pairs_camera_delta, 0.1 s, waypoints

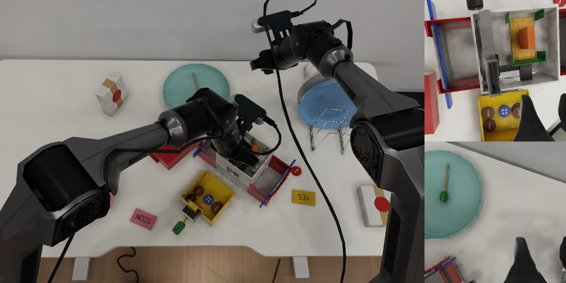R 144 -193 833, -16 -1 99, 94 -30 15, 35. L 53 30 756, 23 38 90, 72 55 -42, 29. Camera 854, 2 -44 -90

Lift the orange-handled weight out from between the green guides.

R: position x=-3 y=-6 z=-6 rotation rx=+1.4 ry=-0.9 rz=+0.1 grip=+1 | L: position x=+17 y=-9 z=+1 rotation rx=+4.2 ry=-1.3 rz=-1.6 grip=-1
